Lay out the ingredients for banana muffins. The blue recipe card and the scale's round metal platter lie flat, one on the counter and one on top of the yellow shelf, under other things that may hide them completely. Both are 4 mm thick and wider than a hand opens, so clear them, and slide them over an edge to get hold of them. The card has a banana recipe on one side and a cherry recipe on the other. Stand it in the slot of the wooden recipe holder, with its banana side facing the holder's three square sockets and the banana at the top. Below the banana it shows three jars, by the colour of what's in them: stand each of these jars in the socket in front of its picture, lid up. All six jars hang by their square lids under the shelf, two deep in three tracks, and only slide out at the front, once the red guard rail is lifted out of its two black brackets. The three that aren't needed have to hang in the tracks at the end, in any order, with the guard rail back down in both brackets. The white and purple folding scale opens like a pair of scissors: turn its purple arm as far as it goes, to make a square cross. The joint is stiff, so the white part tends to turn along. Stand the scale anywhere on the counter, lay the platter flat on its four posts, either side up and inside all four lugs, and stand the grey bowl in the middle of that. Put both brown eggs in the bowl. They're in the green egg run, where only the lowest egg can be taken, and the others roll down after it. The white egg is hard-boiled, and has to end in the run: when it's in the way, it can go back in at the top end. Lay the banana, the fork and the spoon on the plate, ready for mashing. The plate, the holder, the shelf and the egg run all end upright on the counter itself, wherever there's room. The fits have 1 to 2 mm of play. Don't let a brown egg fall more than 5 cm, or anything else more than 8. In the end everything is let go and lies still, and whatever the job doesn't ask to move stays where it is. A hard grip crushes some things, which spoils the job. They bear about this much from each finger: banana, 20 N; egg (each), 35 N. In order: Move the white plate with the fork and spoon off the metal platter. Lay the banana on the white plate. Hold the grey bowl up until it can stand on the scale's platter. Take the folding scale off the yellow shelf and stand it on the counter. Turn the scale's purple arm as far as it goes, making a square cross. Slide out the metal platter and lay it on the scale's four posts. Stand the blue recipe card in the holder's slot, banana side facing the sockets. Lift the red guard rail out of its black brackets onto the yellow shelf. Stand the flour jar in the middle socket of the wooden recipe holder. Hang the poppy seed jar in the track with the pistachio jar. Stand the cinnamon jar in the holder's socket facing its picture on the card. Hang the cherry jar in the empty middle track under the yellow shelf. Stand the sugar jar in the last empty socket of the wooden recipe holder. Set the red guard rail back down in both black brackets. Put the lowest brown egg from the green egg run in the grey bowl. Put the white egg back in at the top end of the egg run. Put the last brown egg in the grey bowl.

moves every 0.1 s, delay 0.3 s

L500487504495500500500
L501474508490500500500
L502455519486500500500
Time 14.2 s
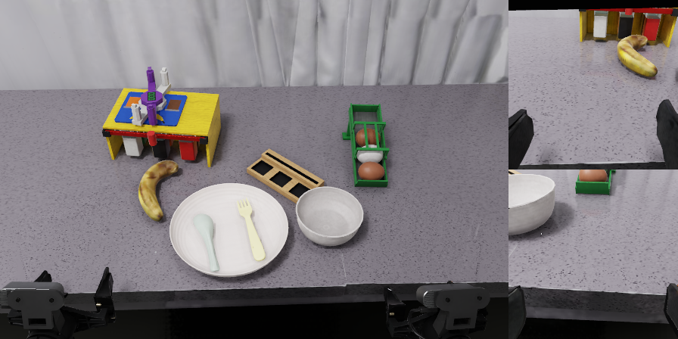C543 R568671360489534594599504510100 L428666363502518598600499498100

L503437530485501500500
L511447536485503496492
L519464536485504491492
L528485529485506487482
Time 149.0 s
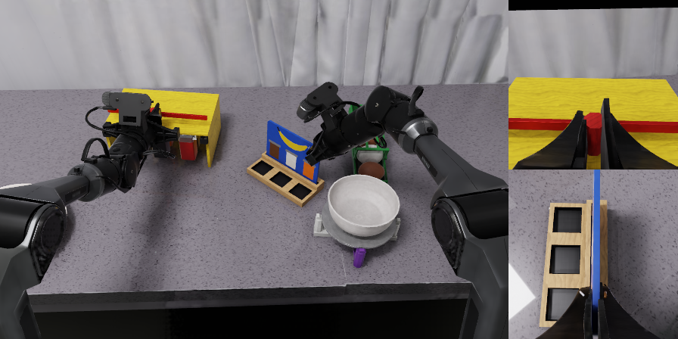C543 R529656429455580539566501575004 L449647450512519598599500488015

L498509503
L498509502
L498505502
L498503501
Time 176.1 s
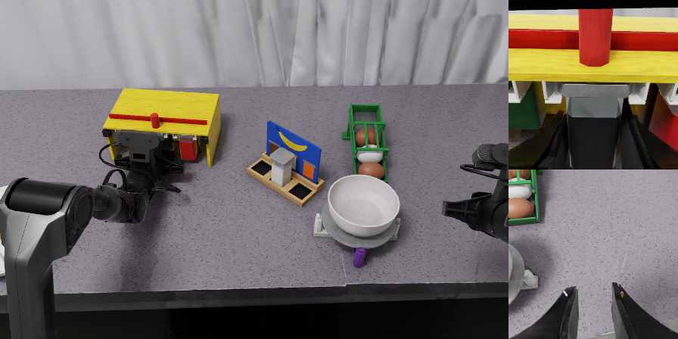C543 R588635374513566574598500482023 L449670453512516598599500487042

hold
L500500500500500500460
L500500500500500500460
L500500500500500500469
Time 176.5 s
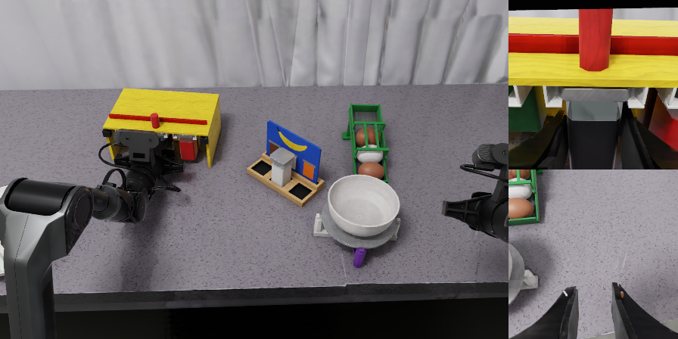C543 R588635374513566574598500482023 L449669453513515598599500487042

L500500500500500500469
L500500500500500500469
L501501496
L501502492
L500502486
L499502483
L499502481
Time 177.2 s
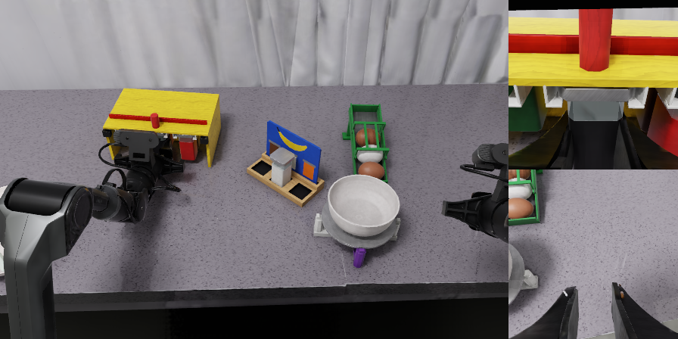C543 R588635374513566574598500482023 L449669452513515598599500487032

L499502481
L499503479
L499502477
L493493477
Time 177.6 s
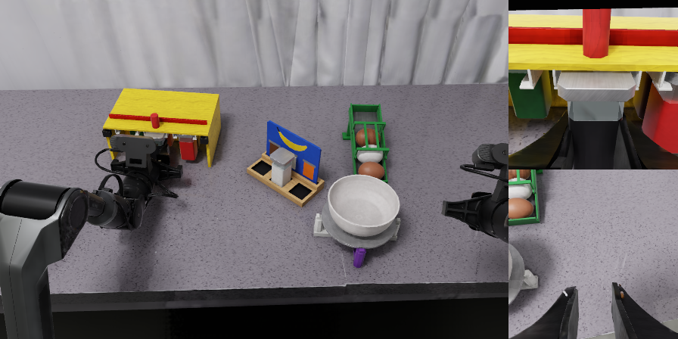C543 R588635374513566574598500482023 L448669447512516598599500487032

L487482478
L476481488
L471487497
L471496502
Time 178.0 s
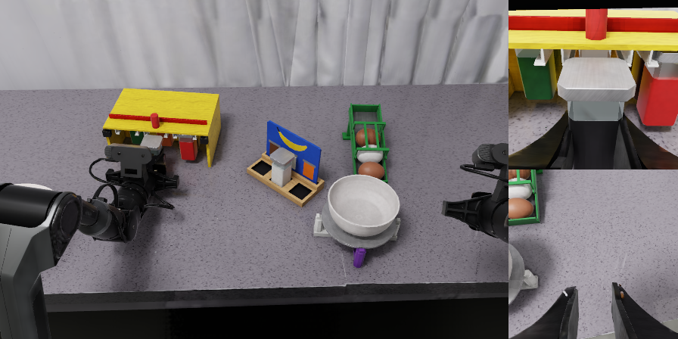C543 R588635374513566574598500482023 L447668439512517598599500487032

L476501502
L485501501
L490504501
L492506502
